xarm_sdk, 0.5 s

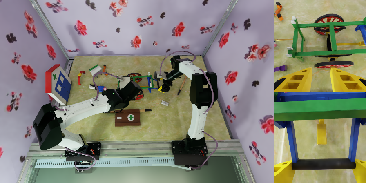R 402 -164 67, -3 60 -80, 100 4 -1, 79. L 295 49 176, 74 -5 -67, -1 -100 6, 26. Camera -106 -5 847, 50 -1 -86, -1 -100 0
right.set_servo_cartesian([402.3, -163.7, 67.5, -179.6, -36.9, 91.8])
right.set_gripper_position(715)
left.set_servo_cartesian([295.5, 48.8, 176.0, 174.8, -47.7, 3.2])
left.set_gripper_position(233)

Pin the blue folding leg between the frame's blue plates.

right.set_servo_cartesian([404.2, -177.0, 96.3, -180.5, -14.3, 91.3])
right.set_gripper_position(347)
left.set_servo_cartesian([278.2, 152.6, 186.0, 180.0, -32.8, -7.2])
left.set_gripper_position(240)
